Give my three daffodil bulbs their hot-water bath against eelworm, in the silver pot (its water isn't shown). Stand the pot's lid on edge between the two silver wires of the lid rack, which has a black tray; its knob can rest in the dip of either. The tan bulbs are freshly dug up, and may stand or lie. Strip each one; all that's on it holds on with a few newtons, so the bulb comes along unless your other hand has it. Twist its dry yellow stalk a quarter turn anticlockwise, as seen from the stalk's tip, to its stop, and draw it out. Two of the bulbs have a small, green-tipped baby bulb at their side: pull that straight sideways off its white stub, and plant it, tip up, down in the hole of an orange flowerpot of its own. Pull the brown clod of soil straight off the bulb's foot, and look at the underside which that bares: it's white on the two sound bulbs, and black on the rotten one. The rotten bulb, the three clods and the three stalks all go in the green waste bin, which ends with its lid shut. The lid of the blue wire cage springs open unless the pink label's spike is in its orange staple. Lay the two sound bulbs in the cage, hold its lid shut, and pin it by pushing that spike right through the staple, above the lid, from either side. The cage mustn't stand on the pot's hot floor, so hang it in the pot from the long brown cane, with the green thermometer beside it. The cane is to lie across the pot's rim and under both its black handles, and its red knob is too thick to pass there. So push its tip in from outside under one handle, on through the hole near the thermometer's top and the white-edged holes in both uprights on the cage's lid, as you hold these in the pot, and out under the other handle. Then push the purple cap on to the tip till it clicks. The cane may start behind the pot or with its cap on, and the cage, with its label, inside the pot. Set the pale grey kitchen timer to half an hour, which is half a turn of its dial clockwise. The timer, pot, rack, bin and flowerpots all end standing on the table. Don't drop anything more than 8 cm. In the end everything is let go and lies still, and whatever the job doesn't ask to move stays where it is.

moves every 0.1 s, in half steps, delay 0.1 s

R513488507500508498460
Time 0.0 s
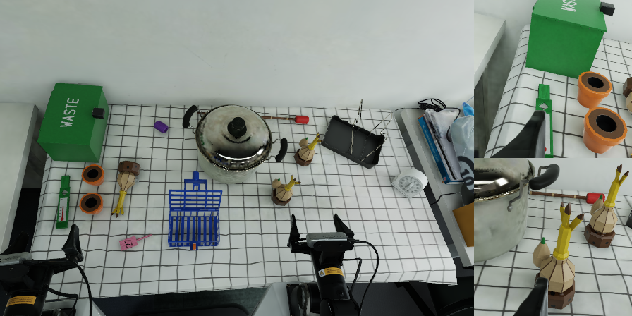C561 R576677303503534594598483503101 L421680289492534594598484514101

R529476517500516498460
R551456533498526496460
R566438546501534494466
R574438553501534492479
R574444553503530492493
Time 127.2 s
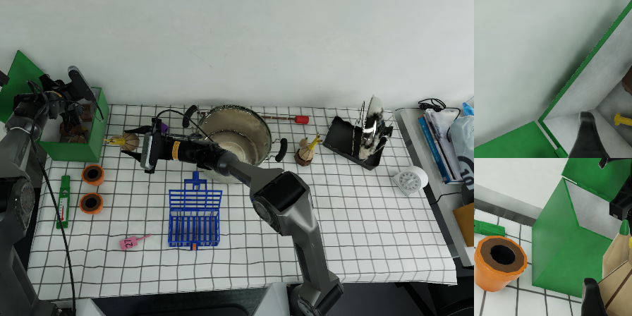C561 R450682351407526524507446584046 L406686386488576564554559440049

L518452451498516504500
L515450449495516508500
L509442443493516511500
L510434435493520515500
L514430431492522517500
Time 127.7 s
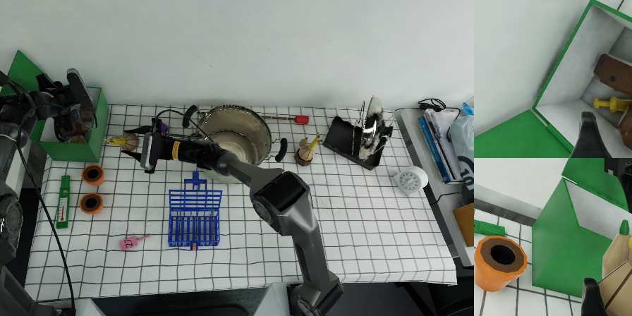C561 R450682351407526524507446584046 L410677376493578562544558432048

L518434429492524517500
L522436428492526517500
L517454449495518514500
L526460450495520510500
L541462445493524507500
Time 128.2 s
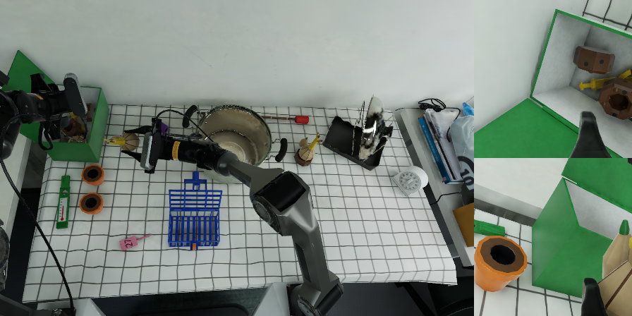C561 R450682351407526524507446584046 L414665364494580559529558424048

L552458434491528507500
L540466451496522504500
L546470452496522500500
L557472449494524497500
L570470440494528497500
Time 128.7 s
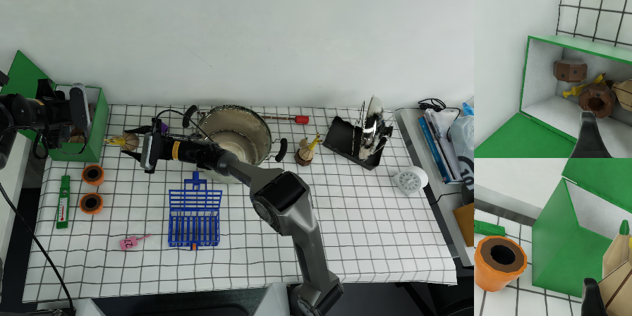C561 R450682351407526524507446584046 L422660355500583555515555418048

L554476455496522498500
L554478455496522496500
L554482457497522494500
L556482455497522494500
L552482460497520494500
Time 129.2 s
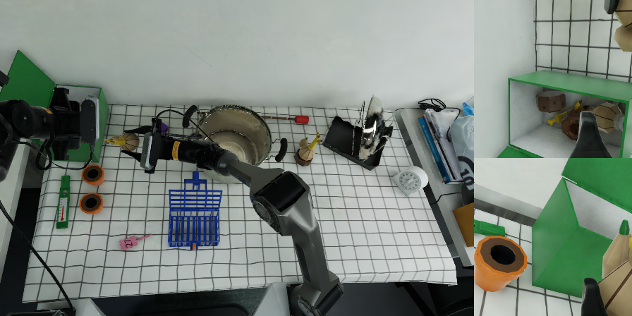C561 R450682351407526524507446584046 L433657346511585551503551414048

L541484467498516496500
L535486471498514496500
L528486474500512496500
L526488478500512496500
L524488480500510498500
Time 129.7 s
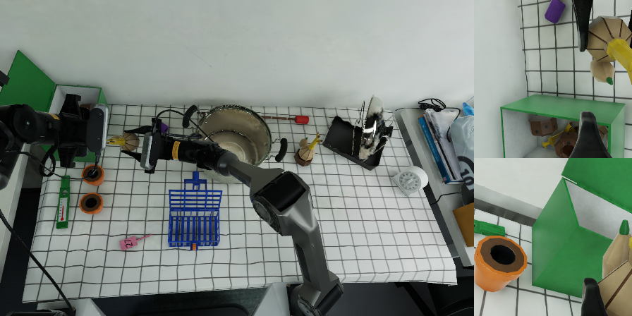C561 R450682351407526524507446584046 L440656342518586548497550413048

L522488480500510498500
L522488480498508498500
L522488480500508496500
L518488483500508496500
L513488487502506498500
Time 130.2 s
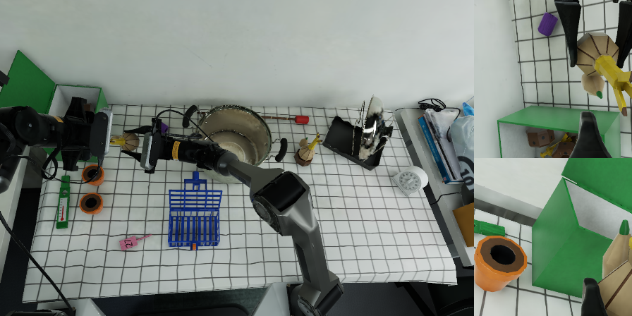C561 R450682351407526524507446584046 L443655340520586547494549413048

L509490489
L507490491
L507490493
L507490493
L505492492
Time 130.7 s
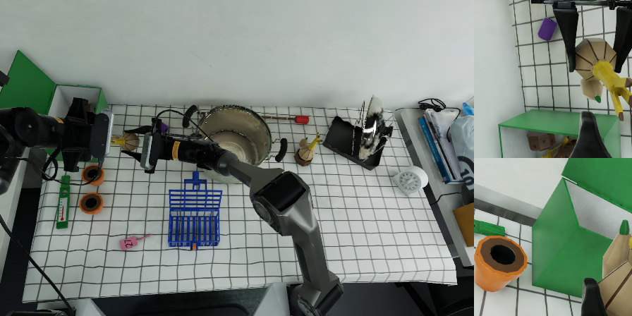C561 R450682351407526524507446584046 L444654339521586547493549413048

L503496494
hold
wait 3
L503510506
L507522513500500498500
L510540523502500496500
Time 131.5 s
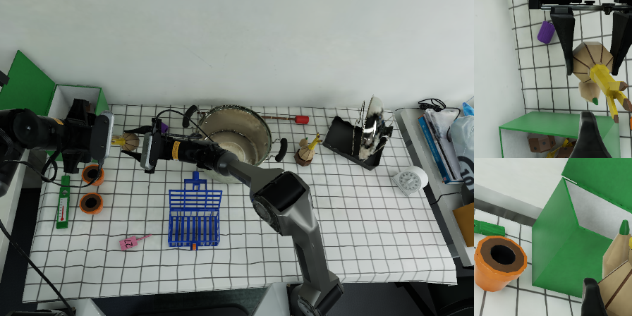C561 R450682351407526524507446584046 L445655338522586546492549413048

L511554533505500494500
L513564539505498494500
L514566541505498494500
L513556539505498494500
L509550535504498496500
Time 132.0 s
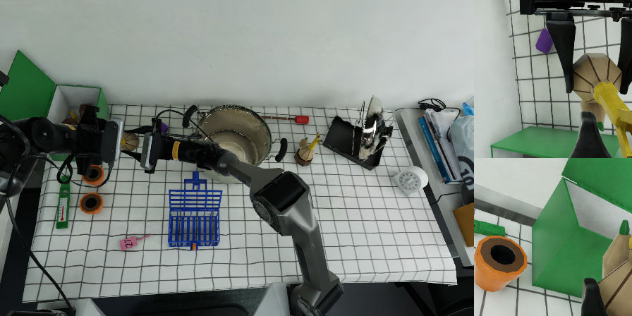C561 R450682351407526524507446584046 L448666343526584548494551414048

L506536527
L502528520504498498500
L501518514
L499512512
L497508510
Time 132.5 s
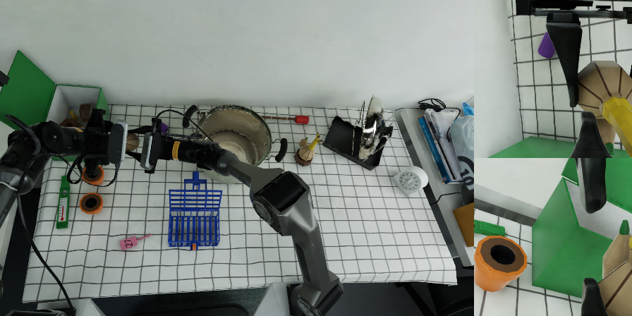C561 R450682351407526524507446584046 L450670345527582550494553415048

L497508510
L497508510500498500460
L497508508500498500460
L497506508500498500467
L498504504500500500486
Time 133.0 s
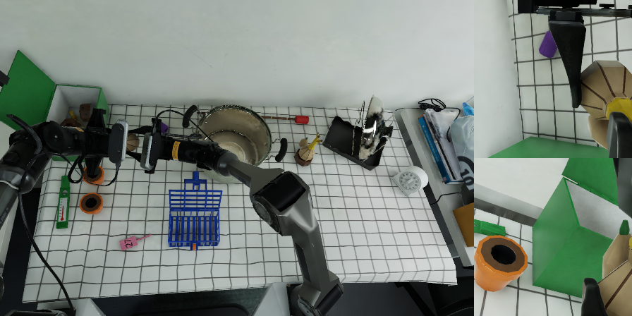C561 R450682351407526524507446584046 L449671346527582550495553415014

L498502504500500500486
L498500502500500500487
L500500502488470481490
L500500502477440462490
L500500500467416447490
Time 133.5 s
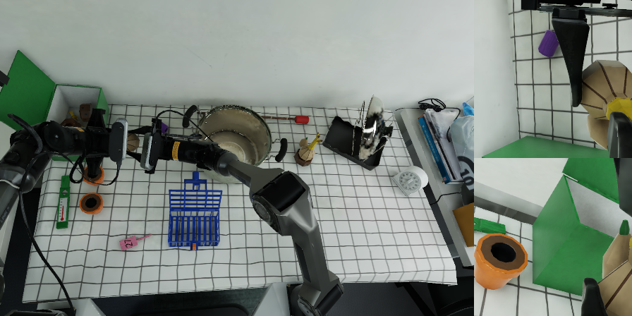C561 R450683351407527525507446584046 L449671346527583549504550414014

L498500500463408443490
L498500500463406441490
L498500500463406443490
L498502500463406443490
L498500498463406443490
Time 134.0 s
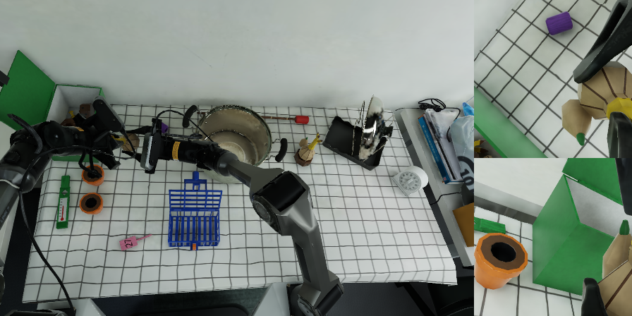C561 R450683351407527525507446584046 L448672345529584547570514431014

L498502498463408443490
L500502498463408443490
R498496498 L500502498475438464490
R498496498 L500502496485468483490
R498496498 L500502496501508506490
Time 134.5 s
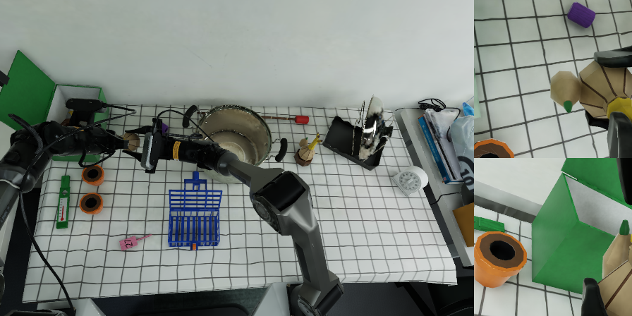C561 R451683352407527525507447584046 L448674343532583546595472485014

R498496498 L500502496510530521490
R498496498 L497496494510528521490
R498496498 L493490491507516515490
R498496498 L491478489505506510490
L487466485505500510490
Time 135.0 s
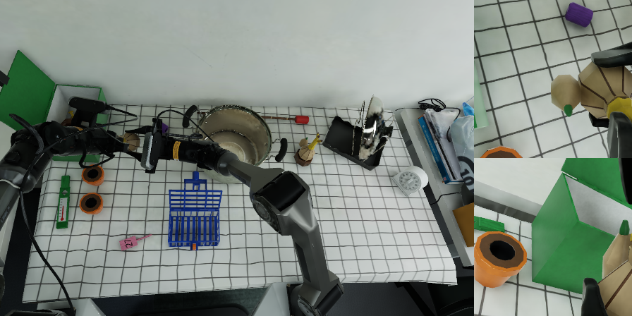C561 R451683352407527525507447584046 L447673343531584546594480473014

L484456480507498511490
R502504504 L482448480507496509490
R505510507 L480446480507498507490
R509518511498504496490 L480444480506498505490
R511524515497504494490 L482448480506500503490
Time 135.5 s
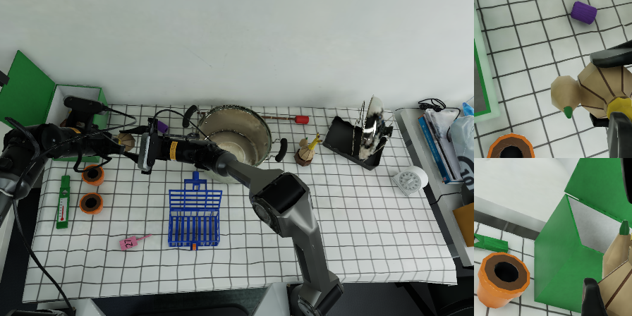C561 R448679349405523522506446584046 L445669340527584547595485473014

R513528517497506494490 L483450482506498503490
R514532519497506492490 L485456485506500503490
R516534520497508492490 L489460489506500503490
R516532522497508492490 L489460489508500503490
R518534522497508492490 L489460491508500503490
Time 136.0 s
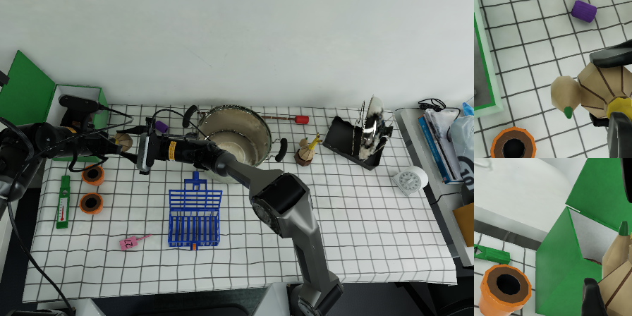C561 R447677347404521520506446584046 L445667339526585546595485474014

R518534522497508492490 L489460491508500503490
R516534522497508492490 L489462491508500503490
R513528517497506494490 L490468495508500503490
R491488487500494504490 L496498502
R473458467503488510490 L500514502
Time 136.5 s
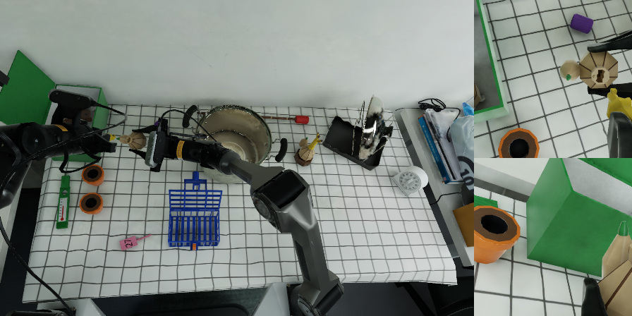C561 R454688355409531528509448585046 L443660338526582550595487473014

R471456465505488510490 L500514502
R478460474505490508490 L502512502
R489470487503494506490 L502512500
R496484498 L502510500
R500496502 L502508500
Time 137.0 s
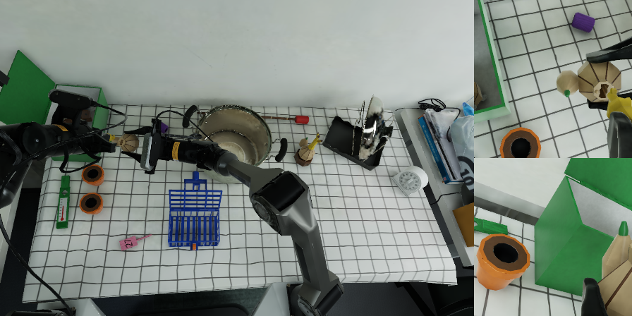C561 R450683351406526524506447584046 L443660338525583550595487473014

R502502504 L500506500
R502502504
hold
hold
hold
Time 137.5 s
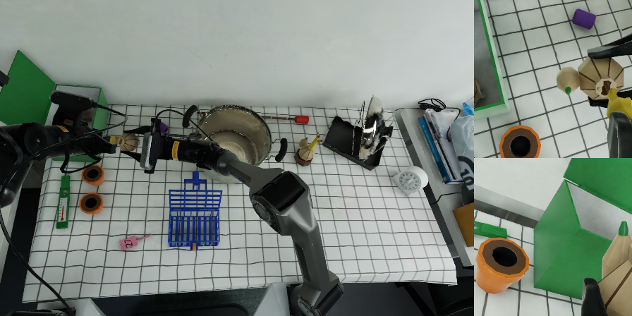C561 R450682351406526523506447584046 L443661338525583549595487473014

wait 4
L490506517504504504490
L481512536507510509490
R502488500504498502490 L471518558511518515490
R502472502510496503490 L468518571515522515490
R500464502512494505490 L472512570515522513490
R506448505520490506490 L470514572515522515490
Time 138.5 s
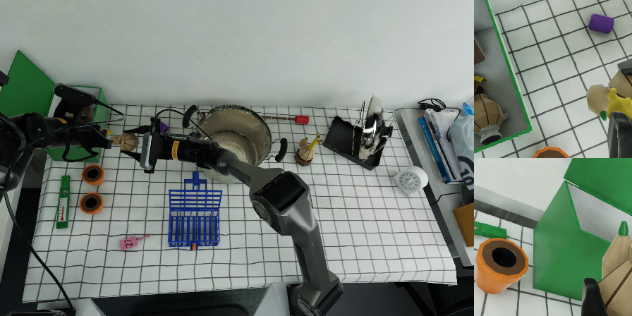C561 R450681351406526523505445584046 L438667347523583550593496464014

R513436507526486506490 L469514574515522515490
R517432508528484506490 L467516573515522515490
R531442509528484502490 L461516573515522515490
R541456510526484498490 L458518571515524515490
R547466510526484496490 L456518570515524517490
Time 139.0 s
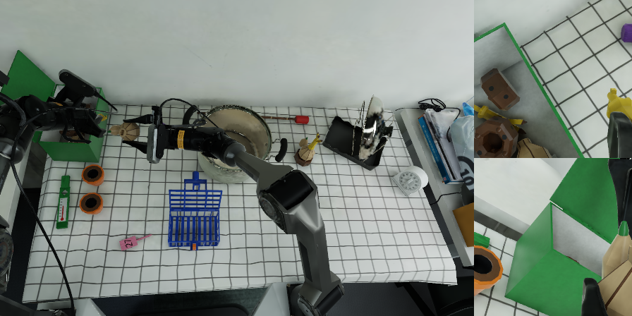C561 R452671353404520518500433575046 L431673362522582553586510449014

R560484507521482492490 L452520566515524517490
R568498502515482489490 L448520564515524517490
R570506500509482489490 L449520560513524515490
R564506500503486492490 L451528556513526515490
R558506501497490494490 L455536552513528515490
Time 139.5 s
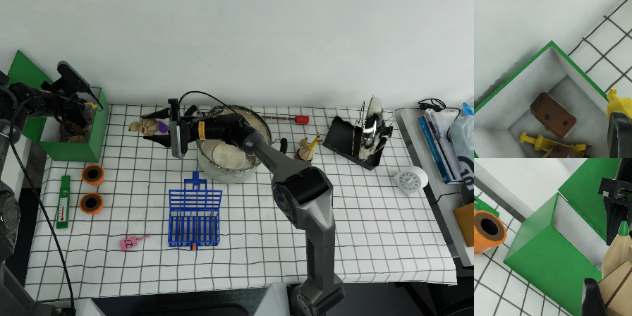C561 R464668355403524509487425565046 L420679376521580556573525437014

R544504500494494497490 L466532539509526511490
R526502498 L479542532507524509490
R512500495 L488552527508522505490
R507500495 L496536518506516503490
R505500494 L499542514504508500490
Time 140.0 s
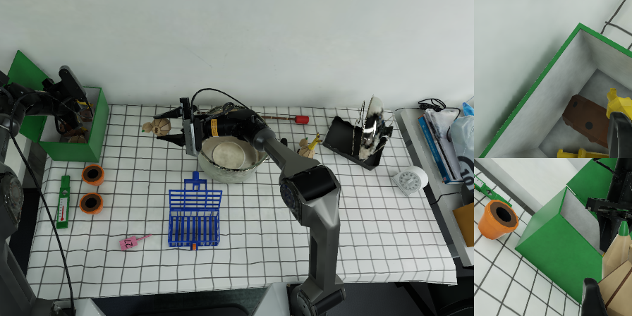C561 R471669355404526506484426565046 L414691383524580555559534427014

R504500496 L499548512
R504500496 L499550508
R504500498 L502550502
L504532500500500496522
L505530494496500496522
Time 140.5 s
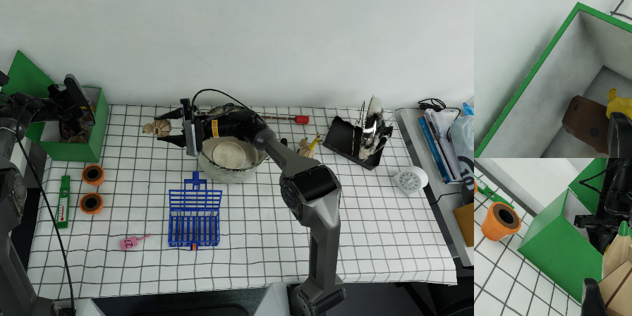C561 R471669355404526505483427566046 L414698386524578558557538427016

L505528492494500497516
L504508496
L504496500
L504494500
L504494500
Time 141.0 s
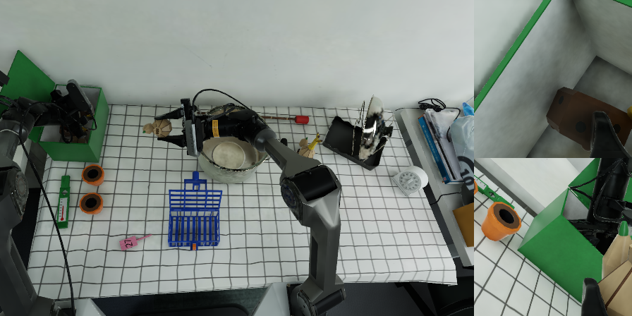C561 R471669355404526505484427566046 L414703385524579556557535426034

L504476500
L504456498
L502430498
L500406498502500502500
L500422498
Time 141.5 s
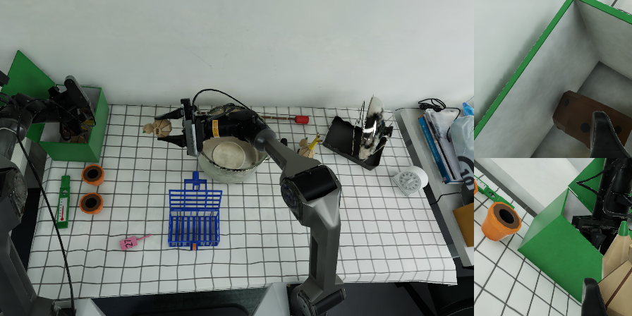C561 R471669355404526505484427566046 L414698385524579557558535427034

L495438492501496512511
L491450485500492520511
L486458481502486528506
L484464478505482535500
L482472478509482539500
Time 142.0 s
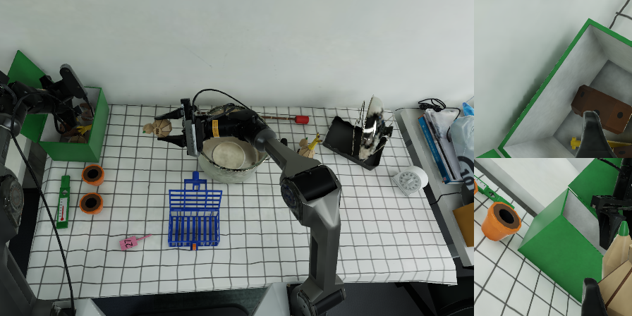C561 R471669355404526505484427566046 L412686382513581558557541429044

L480476478512482541500
L488474481521486538500
L495472486529490537500
L515464491536502527500
L534458497543512518500
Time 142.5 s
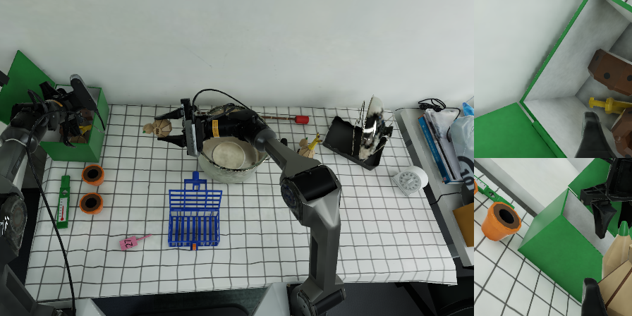C561 R471669355404526505484427566046 L410683376486575565550562440044

L553452497544522506500
L567448496543528496500
L575446491537534489500
L580446485533538485500
L582450477528542482500
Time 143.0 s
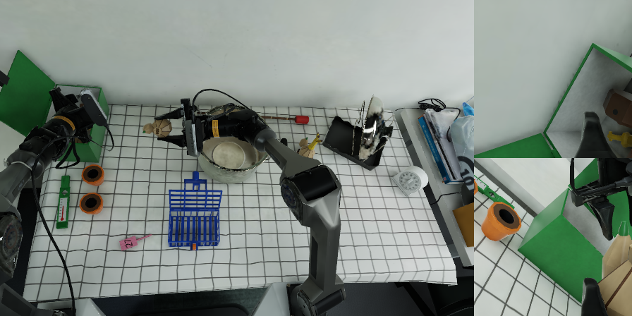C561 R471669355404526505484427566046 L423675374499553585541578452044

L581452469524544482500
L576454461520542480500
L574456454516544479500
L571460446512546481500
L568464440508546483500
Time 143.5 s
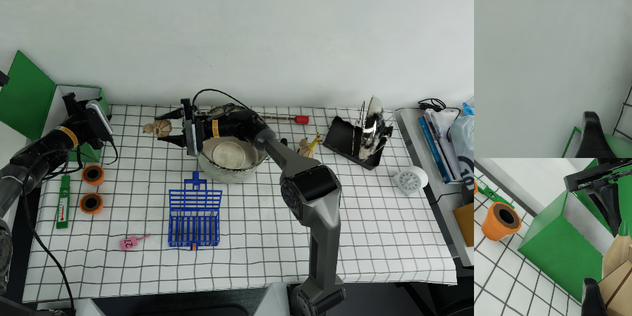C561 R471669355404526505484427566046 L439667367531539587537579451044

L562470431503548484500
L554478431501546488500
L539484445499534492500
L528492450496528496500
L520496456494524495500
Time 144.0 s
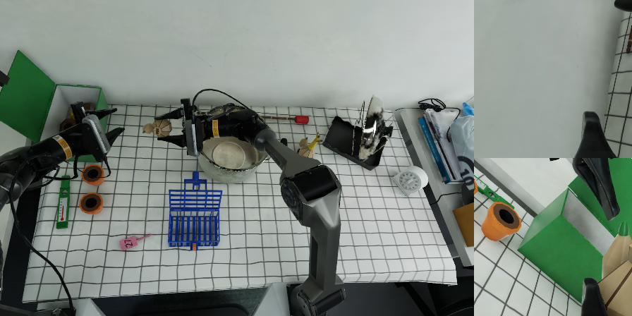C561 R471669355404526505484427566046 L449663357555534576529577444044

L516498457494522497500
L513498461494520497500
L511498469494516497500
L508498473494512497500
L506498474496510500500
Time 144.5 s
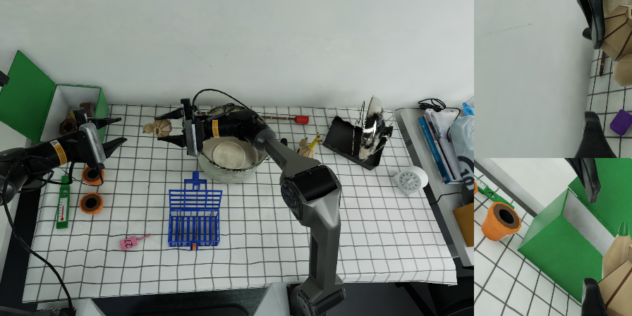C561 R471669355404526505484427566046 L452663351566535567523575438044

L504498476496510500500
L502500476496510500500
L502502476494510499500
L502500482496508500500
L501500488
